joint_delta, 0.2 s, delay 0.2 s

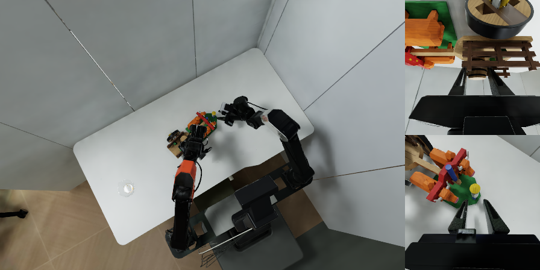R joints 16 127 -59 -28 22 -23, 455 -129 66, 52 56 -65, 73 -69 0, 31. L joints -38 129 -97 35 27 129, 412 95 105, 47 15 -87, -31 95 0, 40. Camera 119 148 1462, 20 -10 -98, -46 -89 0

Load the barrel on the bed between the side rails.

R500500500500500500501 L503505514485496499460
